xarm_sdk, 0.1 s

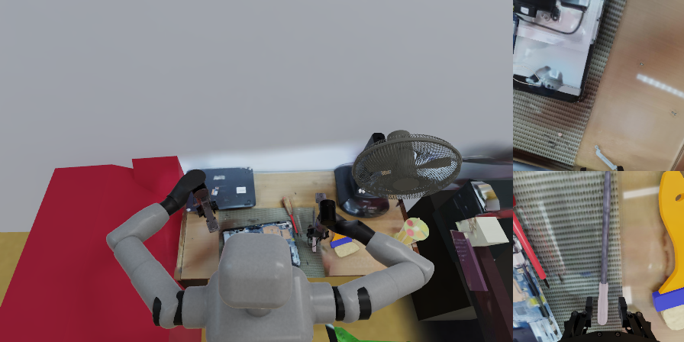R 325 -253 43, 1 1 -100, -10 -99 -1, 32. L 451 214 51, 0 -2 -100, -38 92 -2, 38. Camera -131 5 1293, 54 -1 -84, -2 -100 -1
right.set_servo_cartesian([325.2, -252.5, 42.5, -179.4, -0.5, -6.0])
right.set_gripper_position(380)
left.set_servo_cartesian([450.7, 213.9, 51.2, -178.9, -0.4, -157.5])
left.set_gripper_position(463)

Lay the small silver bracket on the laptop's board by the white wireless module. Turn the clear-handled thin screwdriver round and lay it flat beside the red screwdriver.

right.set_servo_cartesian([328.4, -253.4, 42.8, -180.0, 0.0, -6.2])
right.set_gripper_position(374)
left.set_servo_cartesian([453.0, 215.7, 52.3, -179.8, 0.1, -158.6])
left.set_gripper_position(446)
